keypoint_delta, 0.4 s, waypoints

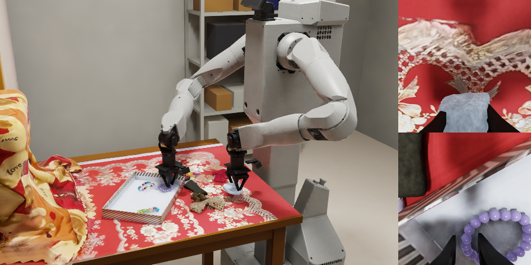R -127 858 1702, 1 100 0, -67 1 -74, 23. L 155 827 1612, 2 100 -1, 42 -1 -91, 32. Camera 875, 0 34 94, 100 0 0

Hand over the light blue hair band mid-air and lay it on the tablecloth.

R500498499502500505496499498 L491464502483500529510499471
